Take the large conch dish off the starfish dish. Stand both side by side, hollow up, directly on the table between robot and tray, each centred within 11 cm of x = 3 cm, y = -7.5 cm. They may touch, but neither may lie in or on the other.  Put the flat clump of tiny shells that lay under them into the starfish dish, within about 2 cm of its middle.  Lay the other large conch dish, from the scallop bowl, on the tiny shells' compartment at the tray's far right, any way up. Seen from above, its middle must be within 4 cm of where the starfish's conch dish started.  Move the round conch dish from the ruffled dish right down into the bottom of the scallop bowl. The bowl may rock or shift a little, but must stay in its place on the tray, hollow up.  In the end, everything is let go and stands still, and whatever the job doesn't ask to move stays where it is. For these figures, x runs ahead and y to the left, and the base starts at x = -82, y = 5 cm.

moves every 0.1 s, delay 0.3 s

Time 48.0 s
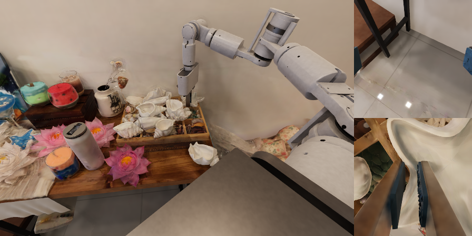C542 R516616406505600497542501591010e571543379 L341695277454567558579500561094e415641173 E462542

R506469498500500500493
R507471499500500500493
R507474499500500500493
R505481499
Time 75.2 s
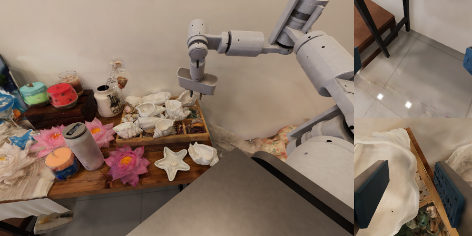C542 R525608413510585552593511465040e584532376 L341695277454567558579500561094e415641173 E462542

R496476484500498500500
R495473482500497499500
R490479481499489496500
R487487481499482493500
R486491480499479492500
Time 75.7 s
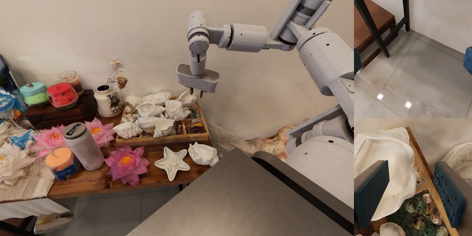C542 R524600407510585552594510466040e583529375 L341695277454567558579500561094e415641173 E462542

R485492479499477492500
R484491479498476492500
R484491479498476491500
R485493479499478492495
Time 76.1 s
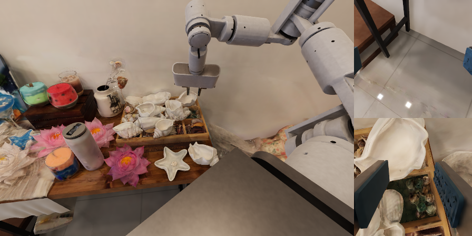C542 R519595399503585553600498497040e580525374 L341695277454567558579500561094e415641173 E462542

R485494481499480493495
R485501484499485495500
R485507486499489496500
R488510490500494497500
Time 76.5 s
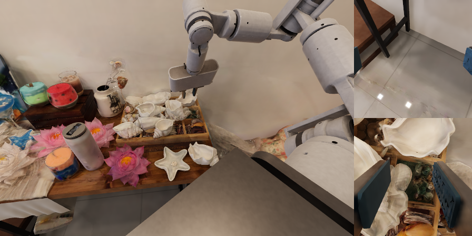C542 R512592390497586550594486530035e577522372 L341695277454567558579500561094e415641173 E462542

R491511495
R495507498
R499502499
hold
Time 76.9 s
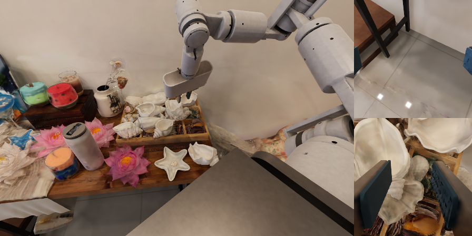C542 R507594386494586550590483539035e573522372 L341695277454567558579500561094e415641173 E462542

hold
R498507506497499496500
R496515511495498492500
R497518512496499492500
R498517510497499494500
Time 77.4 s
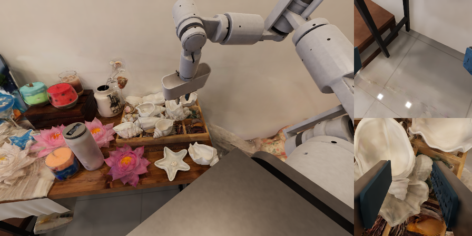C542 R506596387496587549589481541035e571523373 L341695277455567558579500561094e415641173 E462542

R499516509498499497500
R500516508
R500513506
R500509504
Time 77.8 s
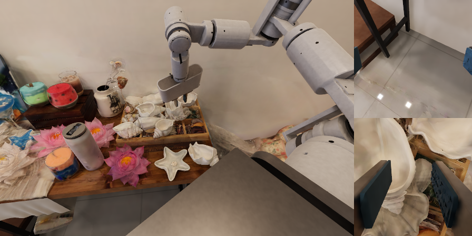C542 R505603391503590544587476544035e567527374 L341695277454567558579500561094e415641173 E462542

R501506503
R501504502
R500502501500500500465
R500501500500500500465
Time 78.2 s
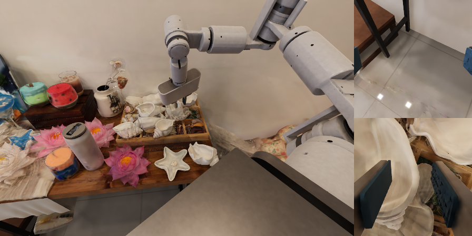C542 R505607393503590544587476544035e567529374 L341695277454567558579500561094e415641173 E462542

R500500500500500500476
R500500500500500500489
R500500500500500500493
R500500500500500500493
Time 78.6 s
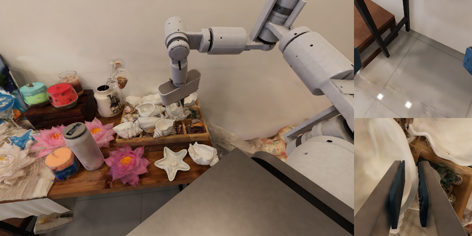C542 R505607393503590544587476544008e567529375 L341695277454567558579500561094e415641173 E462542

R502490498500500500493
R504480495
R503471496
R500465498
R498466501
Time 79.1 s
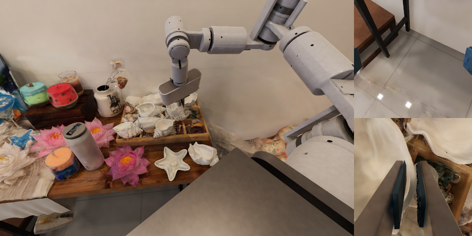C542 R506604392503590544587475543008e568528374 L341695277454567558579500561094e415641173 E462542

R497469503
R498477502
R499484501
R499492500
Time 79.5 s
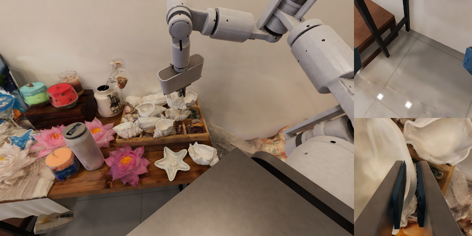C542 R506591393503590544587475544008e568522372 L341695277454567558579500561094e415641173 E462542

R499498500
hold
hold
R491499508500497501493
